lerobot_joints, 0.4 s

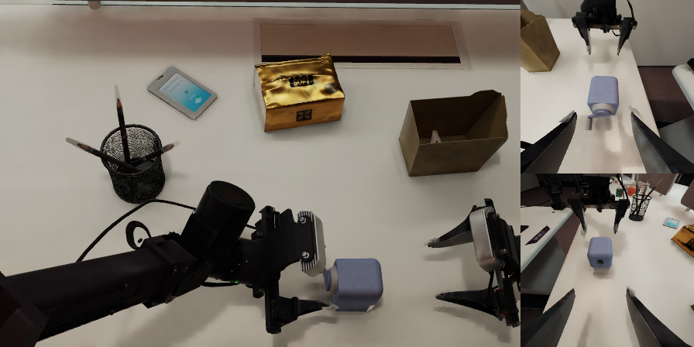R joints -17 126 89 -87 -57 -130, 344 -255 84, -6 89 -46, 100 6 0, 69. L joints -38 112 67 6 39 30, 323 -85 82, 7 -87 -49, -100 -9 1, 80. Camera 27 4 866, 50 0 -87, 5 -100 3
{"right_j1.pos": -16.5, "right_j2.pos": 125.5, "right_j3.pos": 88.6, "right_j4.pos": -86.6, "right_j5.pos": -57.3, "right_j6.pos": -130.2, "right_grip.pos": 79, "left_j1.pos": -37.8, "left_j2.pos": 112.4, "left_j3.pos": 66.6, "left_j4.pos": 6.5, "left_j5.pos": 38.6, "left_j6.pos": 29.8, "left_grip.pos": 91}

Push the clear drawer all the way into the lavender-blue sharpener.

{"right_j1.pos": -16.4, "right_j2.pos": 125.5, "right_j3.pos": 88.9, "right_j4.pos": -87.8, "right_j5.pos": -55.7, "right_j6.pos": -130.5, "right_grip.pos": 80, "left_j1.pos": -40.2, "left_j2.pos": 103.8, "left_j3.pos": 58.7, "left_j4.pos": 8.6, "left_j5.pos": 29.7, "left_j6.pos": 22.9, "left_grip.pos": 91}
